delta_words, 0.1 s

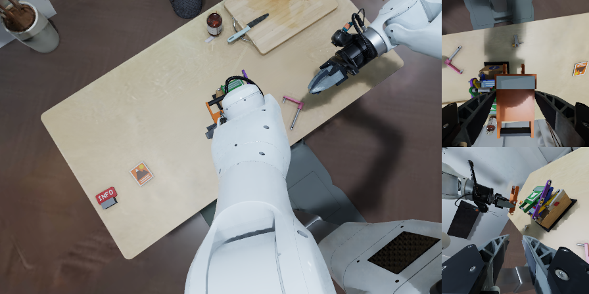R 250 672 271, -75 41 -51, 2 79 61, 23. L 21 712 183, -12 97 19, -89 -2 -46, 66. Camera 903, 0 99 17, 100 0 0

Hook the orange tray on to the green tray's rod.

R tipaway 0 close 1 L right 19 up 15 away 26 tipaway 3 tipleft 1 close 41
